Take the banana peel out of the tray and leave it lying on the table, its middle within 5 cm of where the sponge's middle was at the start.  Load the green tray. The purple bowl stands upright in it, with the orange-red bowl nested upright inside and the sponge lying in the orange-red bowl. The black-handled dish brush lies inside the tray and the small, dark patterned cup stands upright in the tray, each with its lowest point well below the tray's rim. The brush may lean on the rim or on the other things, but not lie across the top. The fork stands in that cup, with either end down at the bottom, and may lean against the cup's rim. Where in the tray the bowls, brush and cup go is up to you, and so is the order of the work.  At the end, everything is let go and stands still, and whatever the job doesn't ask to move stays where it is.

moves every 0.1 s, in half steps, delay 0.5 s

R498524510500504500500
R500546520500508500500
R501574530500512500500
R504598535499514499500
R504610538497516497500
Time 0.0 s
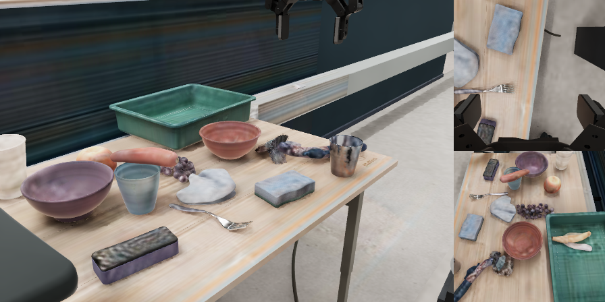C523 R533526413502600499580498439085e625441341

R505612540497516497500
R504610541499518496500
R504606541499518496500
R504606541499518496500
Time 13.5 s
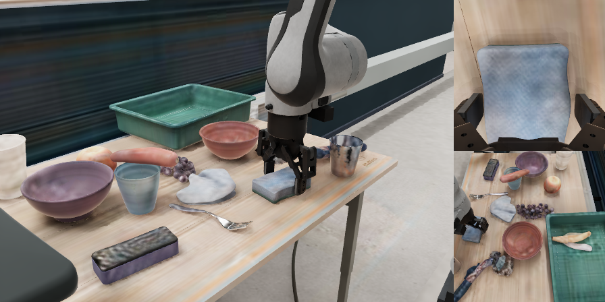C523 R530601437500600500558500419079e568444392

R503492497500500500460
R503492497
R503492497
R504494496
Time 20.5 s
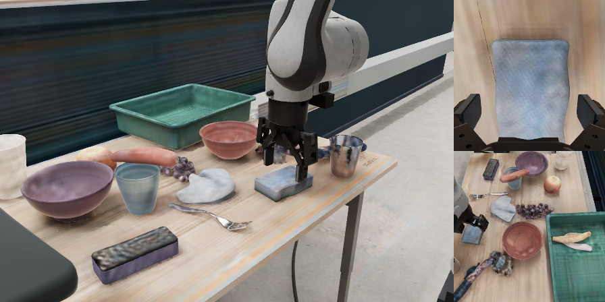C523 R530596439500600501560501420085e572441389

R496512499
R496512499499502501460
R496512499499502501460
R497510500499502501460
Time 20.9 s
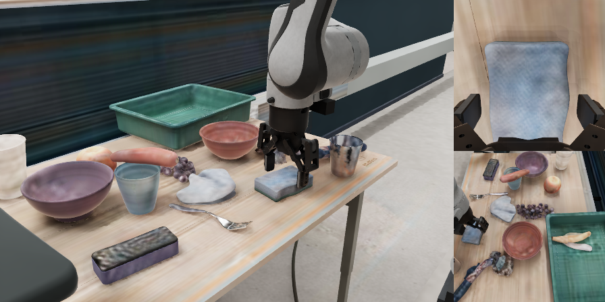C523 R530599439500600501560501420085e570443391

R499510501499502501460
R499508501499502501460
R499506501497500500460
R500504503499500499460
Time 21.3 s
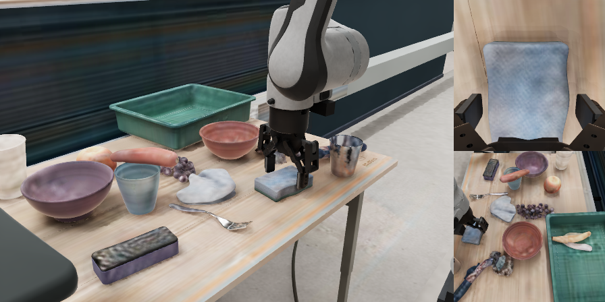C523 R530599439500600501560501420075e570443391

R501504501
R501504501
R501504501
R501504501
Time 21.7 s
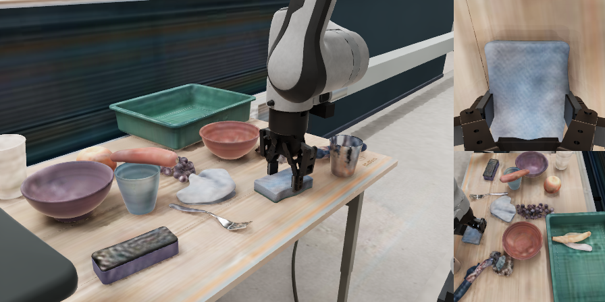C523 R530600438500600501559501419058e570443392

R501504501
R501504501
R501504501
R501504501
R501504501
R501504501
R501504501
R501504501
R501504501
R501504501
R501504501
R501504501
R501504501
R501494501
R501484501
R501484501
R501484501
R501484501
R501484501
R501486501
R503486500
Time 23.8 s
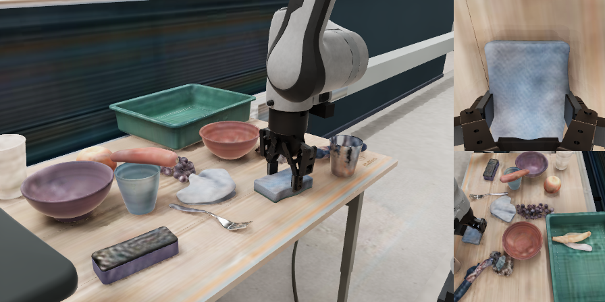C523 R530600438500600501559501419058e570443392

R501486499
R503488497
R503490497
R503494497
